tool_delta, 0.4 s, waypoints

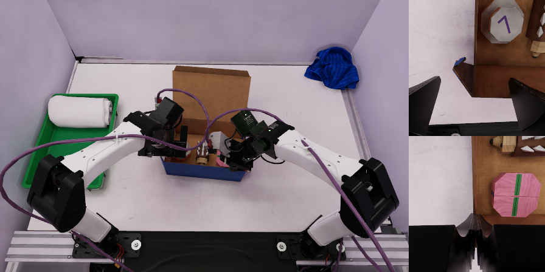R 83 845 396, -54 84 5, 11 1 99, 2. L -128 840 444, 4 91 40, 100 -1 -8, 92. Camera 943, 0 85 52, 100 0 0

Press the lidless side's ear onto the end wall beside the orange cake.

R495489506507499504498 L501499504501500500448
